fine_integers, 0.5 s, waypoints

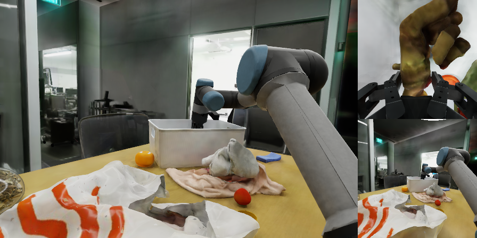R 796 -358 65, 23 -14 -96, -81 52 -27, 50. Camera 107 493 301, 68 -72 -12, -72 -69 4
79620,-35755,6494,-14324,26143,-3493,5038

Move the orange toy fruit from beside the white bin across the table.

79529,-25277,16049,-14687,26176,-3419,6555
